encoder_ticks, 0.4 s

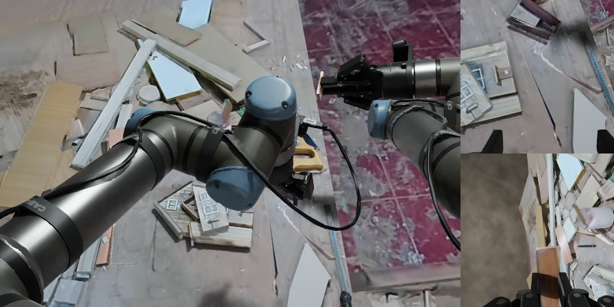R joints -95 -117 -96 -32 161 27, 658 -211 297, 25 92 -31, -8 -29 -95, 21. L joints -115 -95 -105 -61 89 -6, 433 -88 210, 14 -11 -98, -34 -94 5, 87. Camera -113 3 990, 64 -1 -77, -1 -100 0
966,718,953,1687,3882,2355,21,737,971,848,1351,3059,1985,87

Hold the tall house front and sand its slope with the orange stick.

966,718,953,1687,3882,2355,0,587,810,797,1454,3077,1902,87
